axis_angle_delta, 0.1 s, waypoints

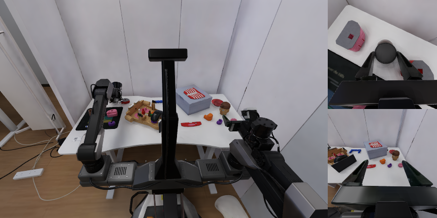R 130 -330 241, 100 1 -9, 1 -100 0, 92. L 609 412 29, 64 39 -66, 50 -86 -1, 57. Camera -367 25 673, 79 -2 -61, -3 -100 0

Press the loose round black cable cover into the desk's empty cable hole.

left position: 0.7 0.5 0.0; rotation: -0.69 -0.28 0.67 0.6; gripper: 4.6
